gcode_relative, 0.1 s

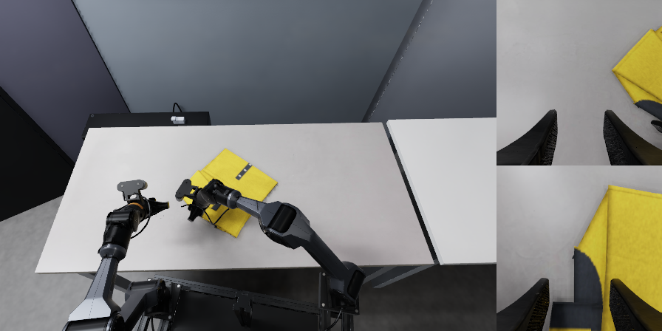R 315 190 45, 19 43 -88, 91 -42 -1, 48. L 265 326 171, 61 8 -79, 12 -99 0, 36. Camera -136 -2 1013, 54 -1 -84, -3 -100 -1

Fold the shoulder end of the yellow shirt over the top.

T1 G91 G1 X1.2 Y2.7 Z-1.1 A0.1 B0.1 C0.1 S25.8
T2 G91 G1 X0.0 Y0.0 Z0.0 A0.0 B0.0 C0.0 S36.5
